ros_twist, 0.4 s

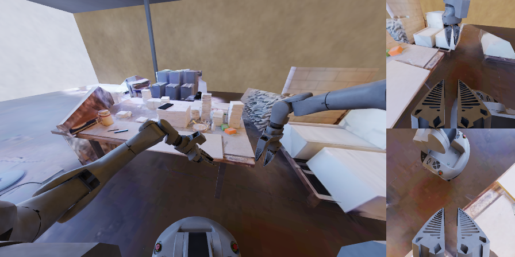R 388 -380 87, 0 0 -100, 82 57 0, 40. L 354 -82 116, 10 -72 -68, -99 -14 0, 38. Base. Camera -117 25 610, 86 0 -51, 0 -100 0

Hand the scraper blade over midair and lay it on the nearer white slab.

right_twist: {linear: {x: 0.000, y: 0.000, z: 0.000}, angular: {x: 0.00, y: 0.00, z: 0.00}}
right_gripper: {position: 0.040}
left_twist: {linear: {x: 0.000, y: 0.000, z: 0.000}, angular: {x: 0.00, y: 0.00, z: 0.00}}
left_gripper: {position: 0.039}
cmd_vel: {linear: {x: 0.046, y: -0.020}, angular: {z: 0.087}}
